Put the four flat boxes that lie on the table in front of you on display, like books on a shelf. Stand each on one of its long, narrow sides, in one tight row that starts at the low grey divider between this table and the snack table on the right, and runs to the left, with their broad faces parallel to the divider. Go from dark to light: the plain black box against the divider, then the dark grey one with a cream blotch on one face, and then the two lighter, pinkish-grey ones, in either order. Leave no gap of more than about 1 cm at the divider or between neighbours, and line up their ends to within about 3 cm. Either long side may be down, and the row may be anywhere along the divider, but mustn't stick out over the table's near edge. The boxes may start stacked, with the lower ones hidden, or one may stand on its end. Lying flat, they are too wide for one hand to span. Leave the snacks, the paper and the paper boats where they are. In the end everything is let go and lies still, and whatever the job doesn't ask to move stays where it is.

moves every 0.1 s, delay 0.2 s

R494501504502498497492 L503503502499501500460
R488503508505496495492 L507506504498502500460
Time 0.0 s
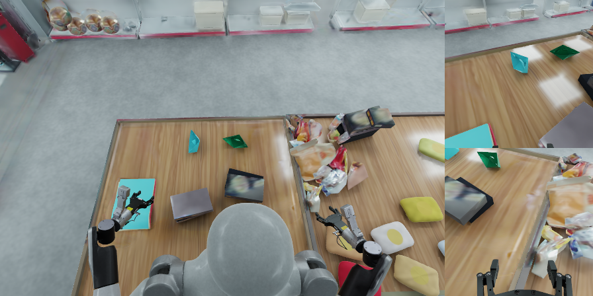C560 R621772321469556577592498538070e594747208 L403772339530557577594497466069e406733214

R478506514508494492495e497495493 L512509508496504501460
R472508518510492489500e496495492 L515512510495505501461
R462515516512489486500 L518515513494507502473
R457519518515488484500 L521518514493508502489
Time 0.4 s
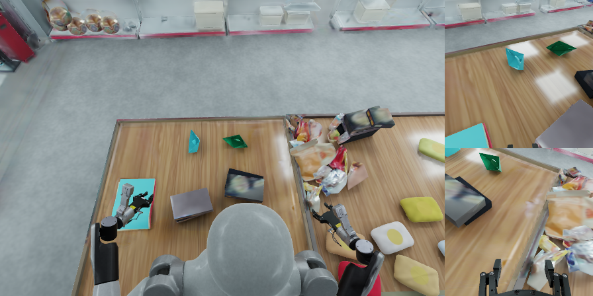C560 R614773327470552580587482545063e591748207 L408776342533561572592495461011e403733218

R452524516517487484500 L525521517491509502500
R451527513517486484500 L528523519490510502500
R452531509516486484500 L530523521490511502500
R452531509517486483500e492505504 L530523522490511502500
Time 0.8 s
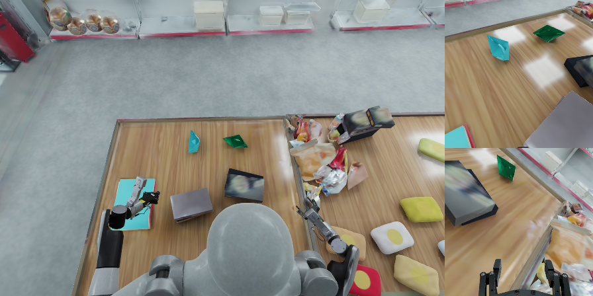C560 R598781334468542585571452551063e586749207 L416784347539569561588492453000e398731229

R452532508517487484500e495507507 L530523523490511502500
R451533506516486483500 L530522524491511502500
R451532507517486483500 L531520525491510502500
R451530508517487484500 L532520524491510501500
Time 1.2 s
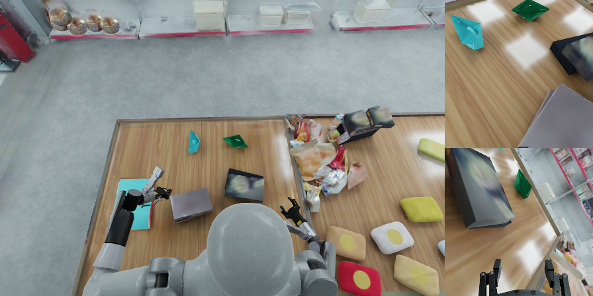C560 R577796338459530586538420546063e581753210 L430797355545580540578485440000e395732251

R452529508516487484500e508511518 L529517522492509501500
R452528508516487484500e520509520 L526516520493508501500
R458526504514487485500 L522513517494507501500
R464521504512490488500 L519512514495506500500
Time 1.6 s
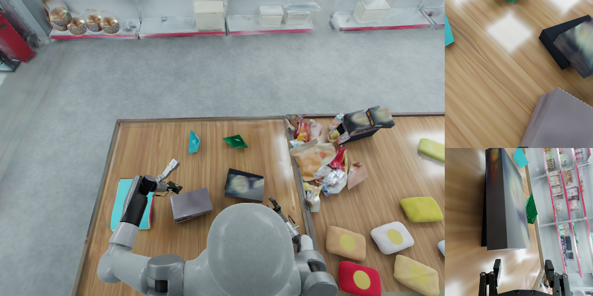C560 R558808341450521584507404528063e580758217 L442806362548585523570479432000e401736269

R475515503508493491500 L514508511497504500500
R481511502506494494500 L510506508497503501500
R491505502503497497500e508502508 L505503504
R497502501e506500503 L502500502
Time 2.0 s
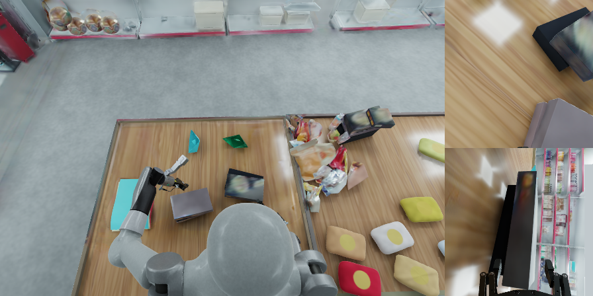C560 R546815342443517580491401515063e583760222 L448810366548587514566475429000e406737279

L500500500
hold
hold
R497502507
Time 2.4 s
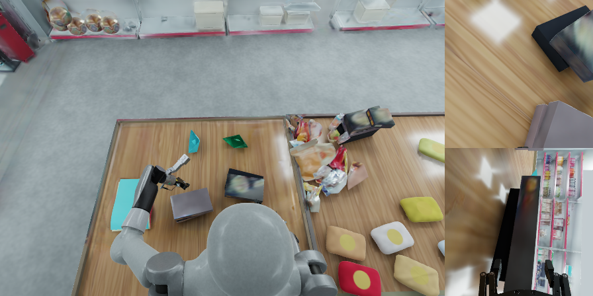C560 R546815343442517580490402514063e585761224 L448810366548587514566475429000e407737281

R494503513
R489502519
R485502522
R485501520
R487501517
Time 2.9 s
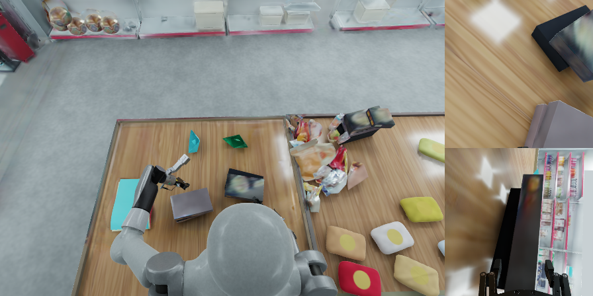C560 R542817349442518580490402515063e583763229 L448810366548587514566475429000e407737281

R492501510501500500460e503502510
R497500505501500500460e507500505
R500501500500500500460
R500501500499500500460
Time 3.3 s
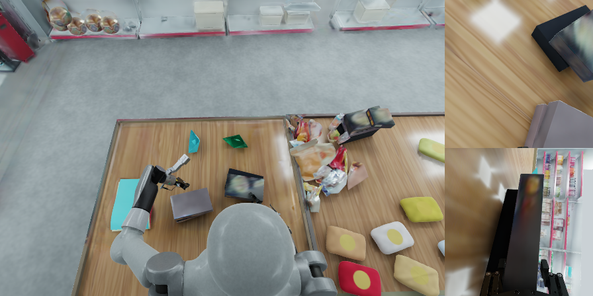C560 R539817354442517580490401513044e582764233 L448810366548587514566475429000e407737281

R500501499499500500460
R500501499500500500460
hold
hold
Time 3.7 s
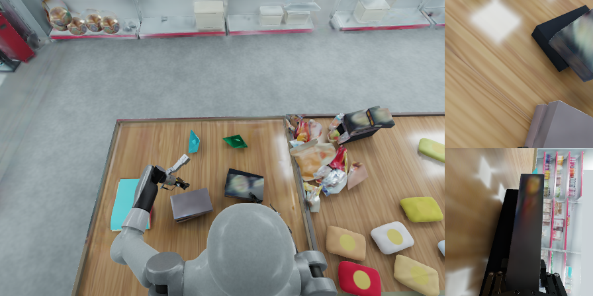C560 R539817354442517580490401514043e583764233 L448810366548587514566475429000e407737281

hold
R500492500501500501490 L499507497
R500483500503500502490 L499515494
R502471502504503507490 L499518490
R505463505503505510460 L500516489
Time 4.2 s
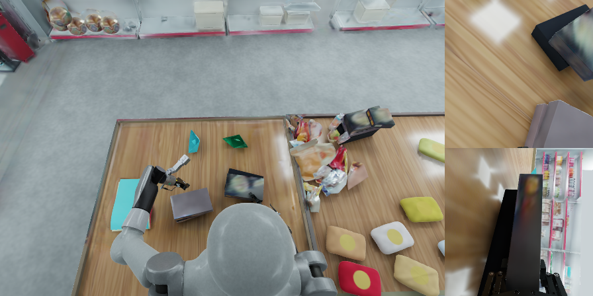C560 R539815354442516580491401513042e583764233 L448811366548587514566475429000e407738280

R510469511496510514461e492498489 L502510488
R514477516490515517462e487498490 L503504488
R515481517487517519462 L503502487
R516480518486517520490 L503501485
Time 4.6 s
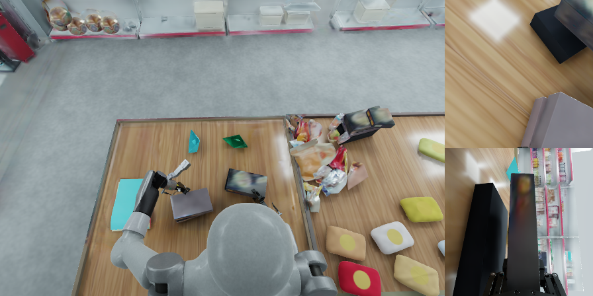C560 R543805357452512587511403519039e579763228 L449817361548587513566475429000e407740276

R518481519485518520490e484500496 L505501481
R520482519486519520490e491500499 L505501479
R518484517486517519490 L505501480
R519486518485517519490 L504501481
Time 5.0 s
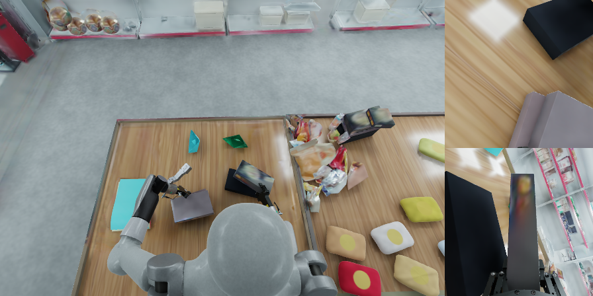C560 R551800364472522593545417534040e571763227 L451817355548587514566475429000e405740271

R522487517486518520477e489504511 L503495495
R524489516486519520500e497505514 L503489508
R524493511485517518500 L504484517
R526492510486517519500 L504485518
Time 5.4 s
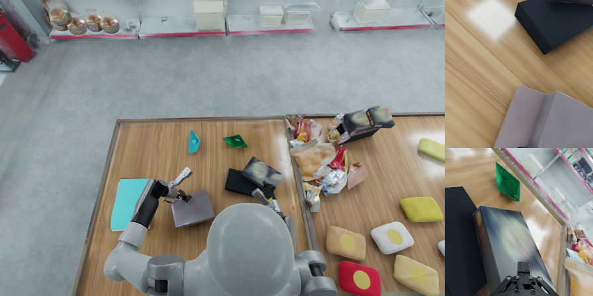C560 R560799369487539591575444535000e565765230 L452815352548587513566475429000e404740269

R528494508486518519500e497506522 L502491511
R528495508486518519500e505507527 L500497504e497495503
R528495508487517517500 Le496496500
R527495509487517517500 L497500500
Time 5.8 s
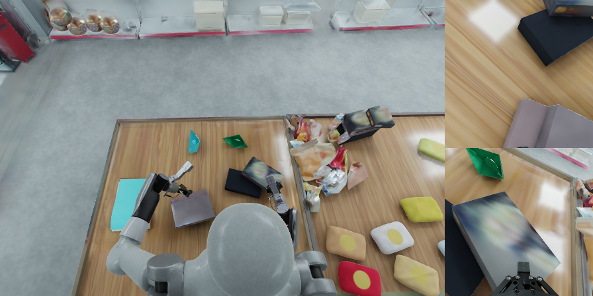C560 R571799370496558581594476522000e563767239 L454811356548586513565474429000e404739272

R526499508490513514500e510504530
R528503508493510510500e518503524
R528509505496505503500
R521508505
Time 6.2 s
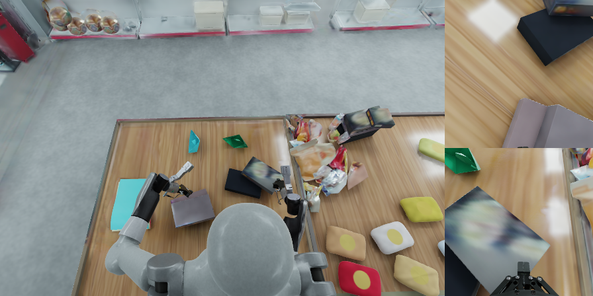C560 R581801372497570571600499505000e565768248 L453811356548587513566475429000e404739273

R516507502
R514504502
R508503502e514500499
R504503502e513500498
